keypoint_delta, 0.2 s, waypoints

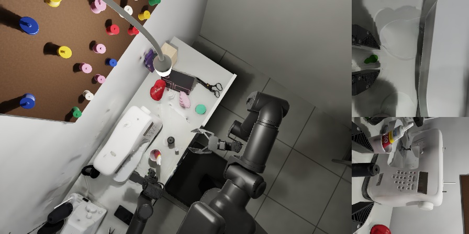R 73 959 -17, -96 24 15, 16 1 99, 86. L -176 1130 -244, -25 96 13, 49 1 87, 39. Camera 1154, 0 99 11, 100 0 0

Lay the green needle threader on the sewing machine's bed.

R499500498499501498502501506 L499502500497499497502500505
